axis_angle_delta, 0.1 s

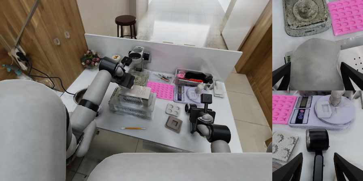R 468 -252 98, 81 -12 -58, -15 -99 0, 48. L 607 117 175, 51 -26 -82, -45 -89 -1, 75. Base. Camera 62 58 679, 69 1 -72, 0 -100 -1

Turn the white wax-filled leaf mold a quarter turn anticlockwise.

right rotation: -0.48 -0.86 0.14 0.1; gripper: 4.8
left position: -0.4 -0.6 -0.1; rotation: -0.03 0.00 1.00 7.7; gripper: 7.0
base: 0.0 0.0 0.0
